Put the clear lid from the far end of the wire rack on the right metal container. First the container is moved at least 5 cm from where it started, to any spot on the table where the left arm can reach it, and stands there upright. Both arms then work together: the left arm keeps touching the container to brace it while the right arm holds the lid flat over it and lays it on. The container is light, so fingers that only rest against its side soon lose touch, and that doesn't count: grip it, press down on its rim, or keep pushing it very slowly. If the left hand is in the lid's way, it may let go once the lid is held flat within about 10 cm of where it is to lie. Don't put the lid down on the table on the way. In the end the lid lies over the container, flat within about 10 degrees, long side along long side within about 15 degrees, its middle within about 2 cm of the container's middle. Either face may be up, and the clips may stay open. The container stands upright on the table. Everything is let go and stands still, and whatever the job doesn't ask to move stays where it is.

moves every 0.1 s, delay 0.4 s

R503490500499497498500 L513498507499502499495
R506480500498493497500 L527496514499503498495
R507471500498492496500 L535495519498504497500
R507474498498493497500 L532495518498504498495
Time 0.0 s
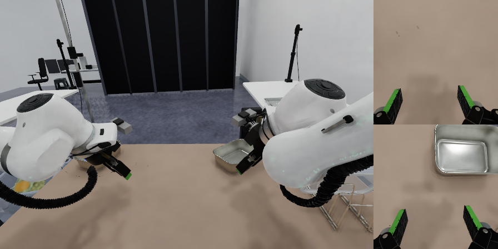C525 R546599378481586548580485558090e593490255 L437604381517589542583510445090e388490262

R506478498498493496500 L529494517498503498495
R508477500498492496500 L531494517499503497500
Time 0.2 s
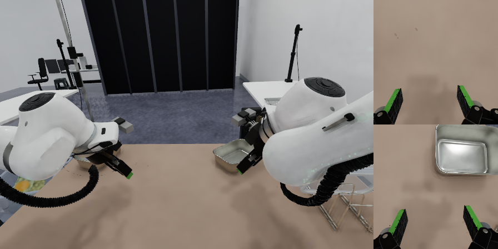C525 R547596379482587547577483562090e594490253 L442603383519589541582509443085e389490265

R509477501498492496500 L532496517499504497495
R510479501497492497500 L531496517498504497495
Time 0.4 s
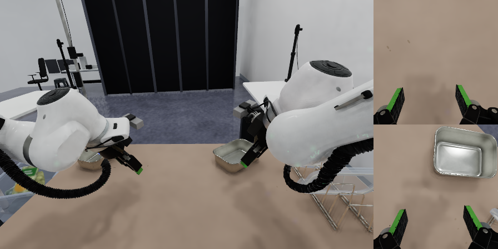C525 R548591378481587545574482565090e596490250 L448602386521589540580507441084e391491269

R511481501497493497500 L531494517498504498500
R513481502498493497500 L531494518498504498495
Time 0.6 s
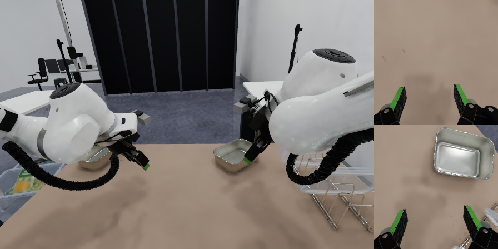C525 R549587378482588543569481569090e598491247 L454601389523590538579506439080e393491273

R514484501498492496500 L531497517498504498495
R515486501498492496500 L532498517498504497500
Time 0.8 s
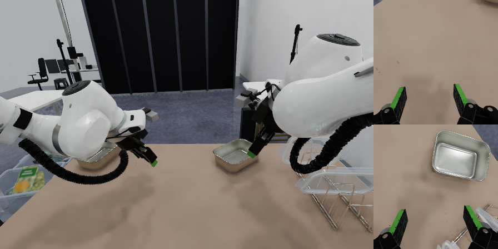C525 R552581379482590540563480575090e599491246 L462600394527589536577503436074e397492278

R516486503498492496500 L532498518499504497495
R518487504498492496500 L532499517499504497495
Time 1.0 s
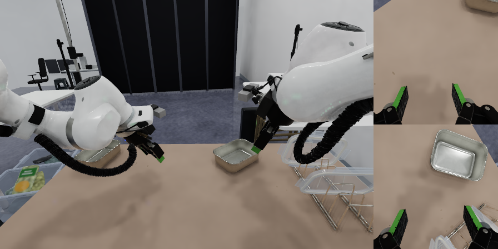C525 R554578379482591538560480577090e600491245 L467599396528589535576502435074e399493281

R520489504498493496500 L532500517498503498500
R521491506498493497500 L532501517498504498496
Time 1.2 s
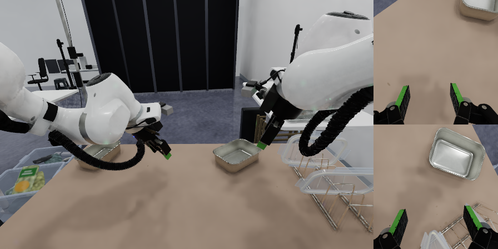C525 R558575379483592535553479582090e601491245 L475598401531589532573499432069e403495286

R522494507498492497500 L533501518498504497500
R523495507498492496500 L532503518499504497500
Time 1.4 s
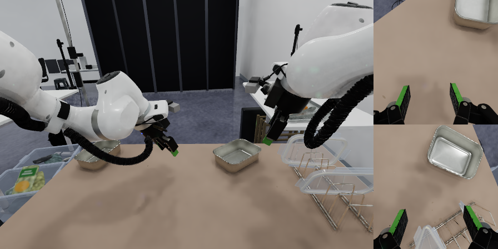C525 R561572380483593533549478584090e602491245 L480598403533589531572498430066e405497289

R523494507498493496500 L531503518499504497494
R523494506498493496500 L531504517498503497494
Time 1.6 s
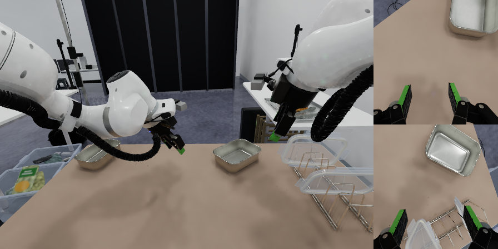C525 R565570381484594531544478587090e603491245 L487599407535589529570496428064e408499294

R525495507498492496500 L532504518498504497500
R524495507498492496500 L532504518499504498495
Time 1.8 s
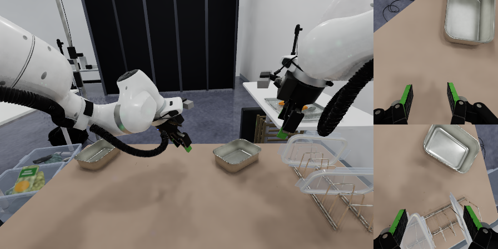C525 R570569382485594529538478590090e603491247 L494599410538588527568494427060e411502298

R524495507498493497500 L532504518498504498495
R522495507498493497500 L529504516498503498500
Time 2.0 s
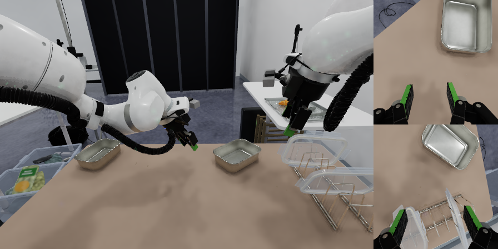C525 R575568384486595527532478592090e603491248 L500600414540588526566492425056e414506303

R515497504498496498500 L519502512
R511497504499497498500 L515501509500502499496
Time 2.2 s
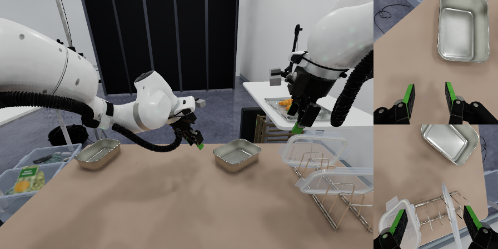C525 R581567385488596525525479595090e603491250 L509602418543587523563489423053e418511308

R510497503499496498500 L514500507500502499500
R512497503499496498500 L515501508499502499500
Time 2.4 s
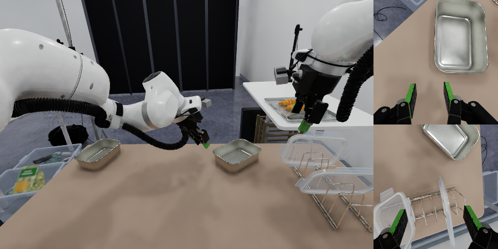C525 R585566386489597523521479596090e603491252 L513603420544587521561488422049e420515312

R510497503499497498500 L512503508
R507498503 L509500506500501499500
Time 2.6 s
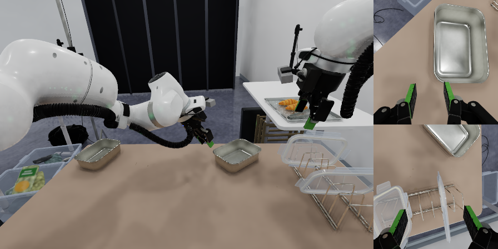C525 R588566387489597522518480596090e603491253 L517604423545587520560487421049e422519315

R506499502499498499500 L508499504
R506499502 L506500503500501499500
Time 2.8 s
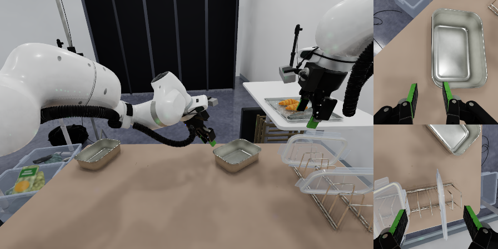C525 R591565388490597521514481597090e603491254 L521604424547586519558486420045e423522317

R506498502500498499500 L507500504
R505498502 L507500505499501499500
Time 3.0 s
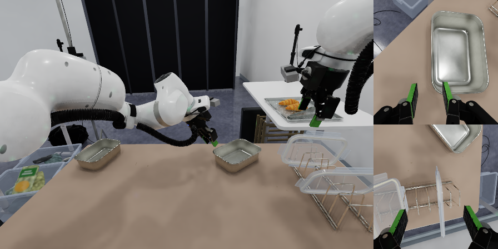C525 R592565388491597520513481597090e603491255 L523604426547586519558486420045e424524318

R505499501499499499500 L507500504
R503499501 L504500503
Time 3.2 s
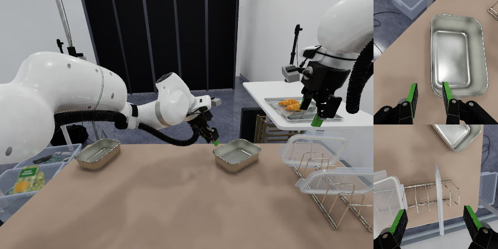C525 R593565389491598520511481598090e603490256 L524605426548586518558485420045e425526319

R502499501
hold
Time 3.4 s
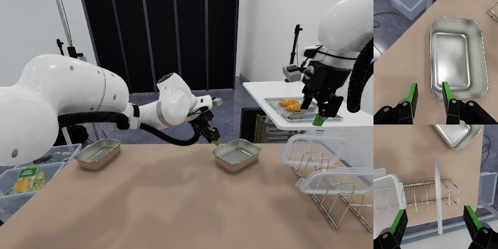C525 R594565389492598520510481598090e603490256 L525605427548586518557485419045e425527319

hold
hold
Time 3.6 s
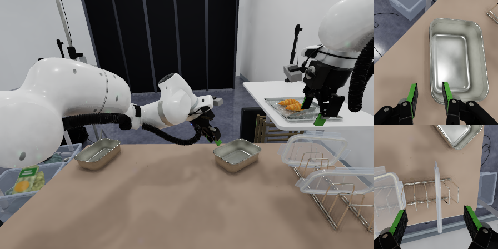C525 R595564389492598519509482598090e603490256 L526605428549586517557484419045e426528320

L506508501500501500500
L513518502
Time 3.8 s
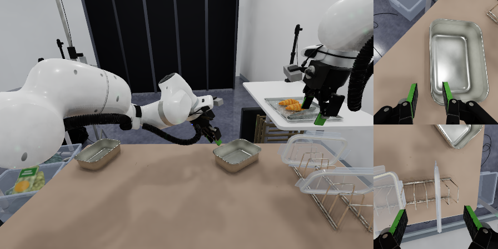C525 R595564389492598519509482598090e602490257 L526605428549586517557484419045e426529320

L517523505500501500493
L516520506501501500493
L510512505501501500488
L506509503500500500494
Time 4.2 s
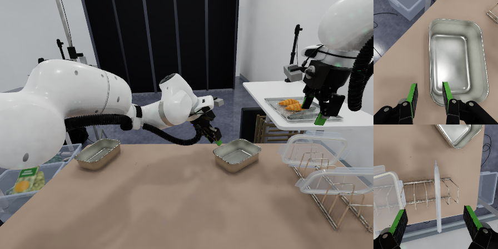C525 R595564389492598519509482598090e602490257 L527607428549586517556484419045e427530321

L503505502500500500463
L501501501500500501468
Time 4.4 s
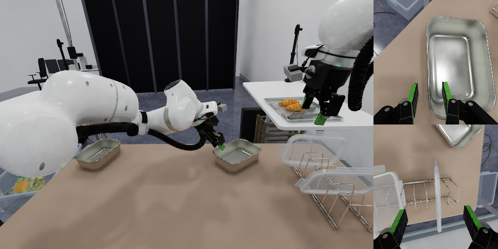C525 R595564389492598519509482598090e602490257 L531612428549586516555484418041e429535323

L500499500500500501468
L500499500500500500474
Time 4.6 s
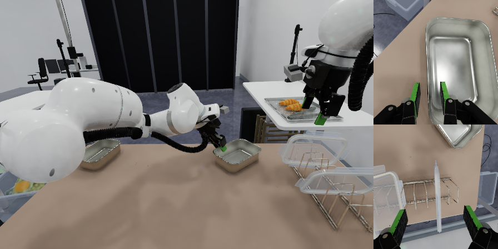C525 R595564389492598519509482598090e602490257 L533615429549586516555484418031e431539324

L500500500500500500483
L500501500500500500492
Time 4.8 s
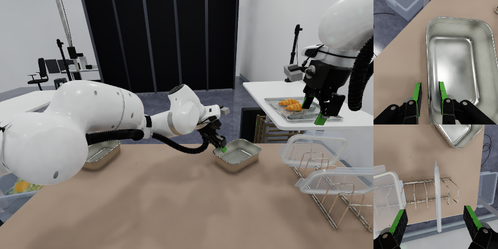C525 R595564389492598519509482598090e602490257 L533616429549586516555484418026e431540324

L500501500500500500493
L500501500500500500493
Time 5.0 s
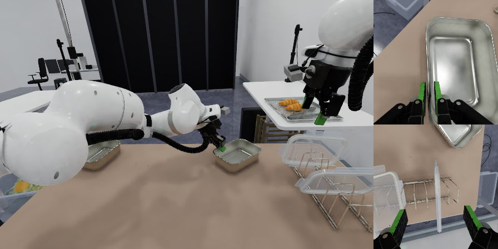C525 R595564389492598519509482598090e602490257 L533615429548586516555484418008e431540324

L500501500500500500493
hold
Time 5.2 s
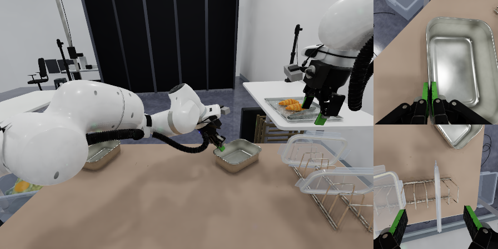C525 R595564389492598519509482598090e602490257 L533615429548586516555484418007e431539324

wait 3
R502501500 L493497493500494500493
R505502500 L487493486500489500493
R507503501500500501493 L482490478501486500493
R506502501501500501493 L483487478500486500493
R506502502501500500491 L482492478500484500493
R506503501 L480496476500483500493
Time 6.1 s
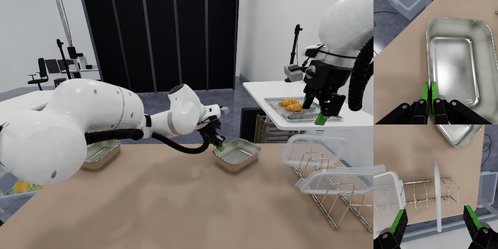C525 R596565389492598519509482598090e603490257 L531615427547586520561484423007e430534321

R507503501500500500494 L479497474502482500493
R507503501 L478496473501482500493
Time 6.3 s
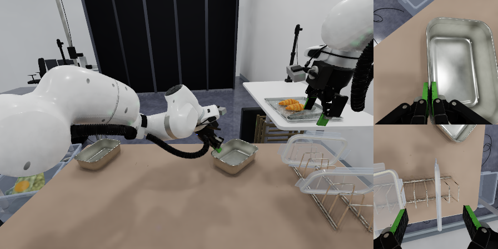C525 R597565389492598519509482598085e603490257 L528613424545586524567484428007e430528317

R506503502500500500494 L479496474501481501493
R505503502 L479497474500482501493
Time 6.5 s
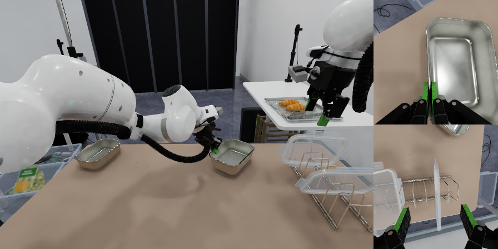C525 R599565389491598519509482598080e603490256 L524612419542586528575484436007e429522312

R506503503500500500493 L480497474501482500493
R506502502 L479497475501482500493
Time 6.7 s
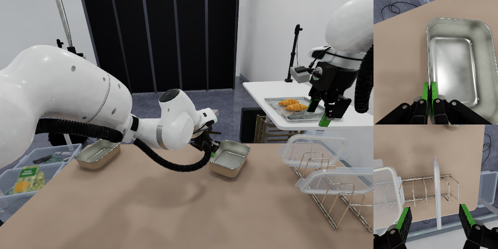C525 R601566389491598519509482598076e603491256 L519612413537586536585484450007e430515303

R507502502500500500494 L478497475501482500493
R506502502 L480497474501482500493
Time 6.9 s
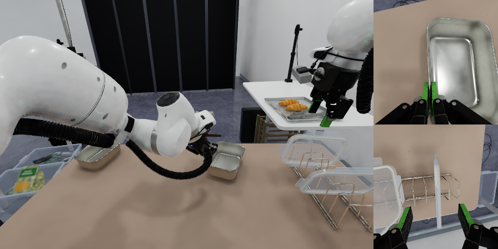C525 R602566389491598519509482598072e603491257 L514612407531586540591485462007e431511297

R506503503500500500493 L478497474500482500493
R506503503 L478497474500482501493
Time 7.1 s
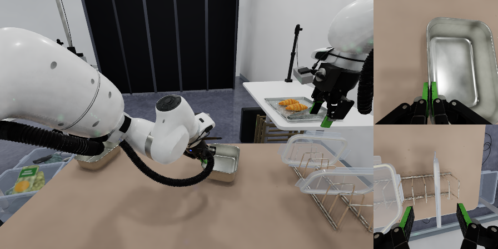C525 R603567389491598519509482598070e603491257 L511612403527586543595485471007e431509291

R507503503501500499494 L479497474500482501493
R507502502 L479498474501482500493
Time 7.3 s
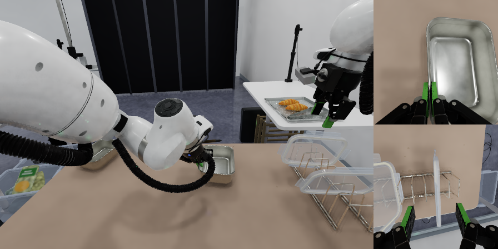C525 R604567389491598519509482598067e603491257 L506612398521586547598484484007e432507284

R507503501500500500494 L479499475501482500493
R506503501 L479499476501483501493
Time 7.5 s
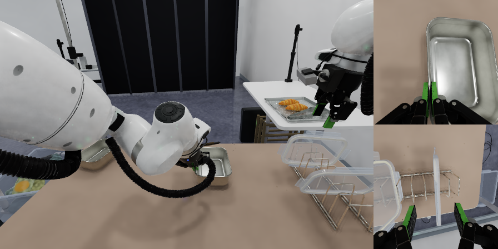C525 R605568389491598519509482598062e603491257 L500612392513586549599485501006e433505275

R504501502 L488498486501490501493
R503501502 L491500489501491501493
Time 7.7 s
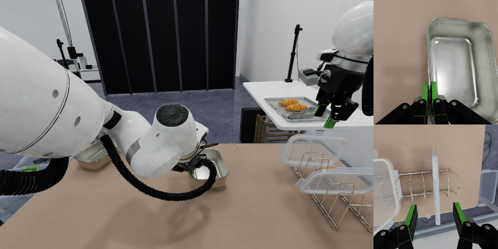C525 R606568390491598519509481598060e603491258 L497612388508586550598485511006e433504270

R504501502 L488503489500489500493
R505502502 L488502486500491501493
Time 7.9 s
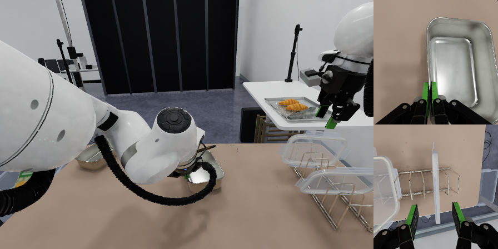C525 R608569390491598519509481598056e603491258 L493612382501586551596484524006e433504264

R504502502500500500493 L494502488500494500493
R504502503500500500493 L493504493500494500493
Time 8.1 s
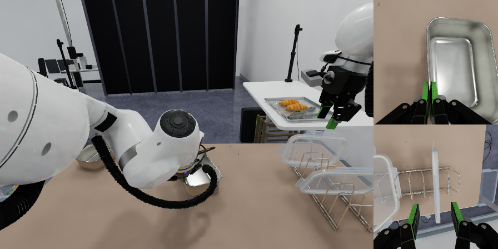C525 R609569390491598519509481598055e604491258 L490612379496586552593484532006e433504259

R504501502500500500495 L494504494500495500493
R503501502 L498502495
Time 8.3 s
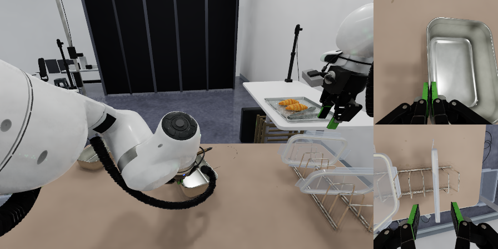C525 R610569390491598519509482598055e604491258 L488612377493586551591485538006e434505257

R502501502 L498502495500497500493
R502501502 L496502496500496500493
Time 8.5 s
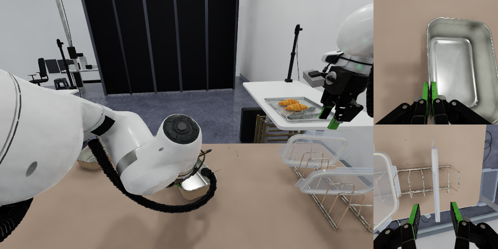C525 R610569390491598519509482598050e604491258 L486613375491586551590485542006e434505255

R503501502 L495503495500496501493
R503501502 L497503494500496500493
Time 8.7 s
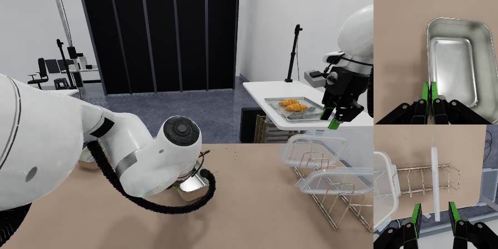C525 R611570390491598519509482598048e604491258 L485614374489586550588485544006e434505254

R503501502 L497502496
R502501502 L498502498
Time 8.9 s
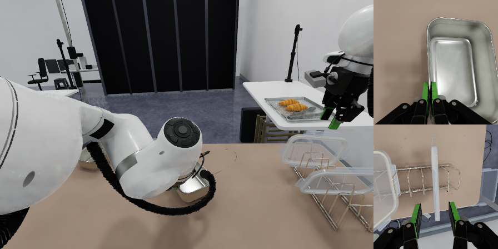C525 R611570390491598519509482598048e604491259 L484614373488586550587485547006e434506253

R500500502 L499501498
R500500502
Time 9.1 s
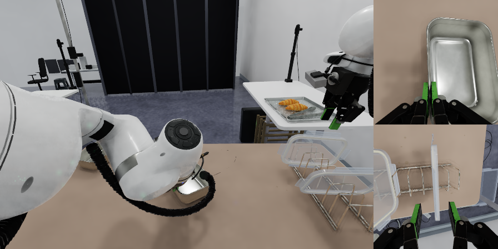C525 R612570390491598519509482598048e604491259 L484615372487586550586485549006e434506252

R500500502
hold
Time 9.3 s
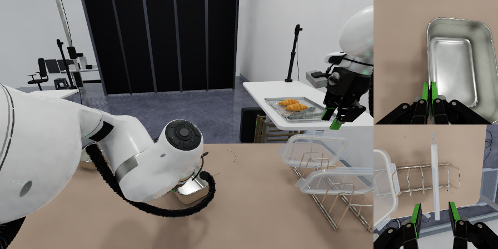C525 R612570390491598519509482598048e604491259 L483615371486586550585484550006e434506251

hold
hold
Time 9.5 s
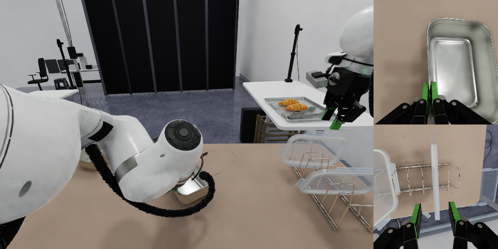C525 R612570390491598519509482598048e604491259 L483615371487586550585484550006e434506251

hold
R499513503500500499495
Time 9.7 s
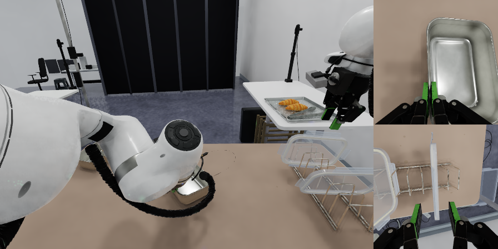C525 R612570390491598519509482598048e604491259 L483615371487586550585484550006e434506251

R498523505500501499495
R498524506
R499516504
R499510502
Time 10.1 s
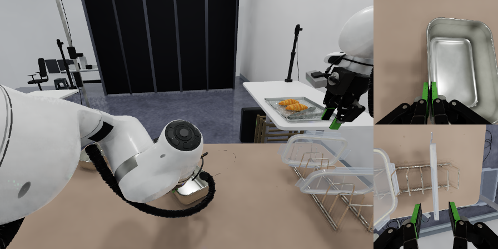C525 R612571390491598519509482598047e603491260 L483615371486586550585484550006e434506251

R499513502
R499512503
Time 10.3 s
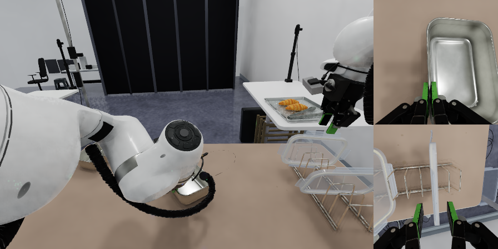C525 R612576392492598519509482598043e603491261 L483615371486586550585485550006e434506251

R499508502
R500505500
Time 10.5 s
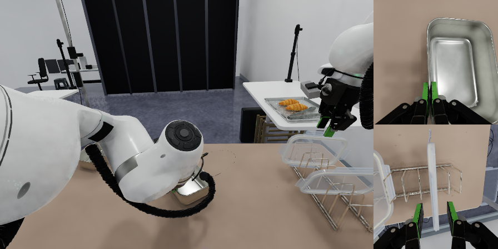C525 R612579392492598519510482598043e602491263 L483615371486586550585485550006e434506251

R500506500501500500491
R499507501501500500491
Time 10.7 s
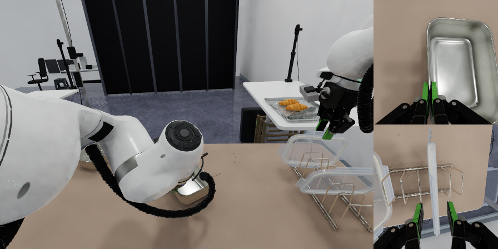C525 R612582393492598519510482598043e602491264 L483615371486586550585485550006e434506251

R499508502500500500493
R499505501
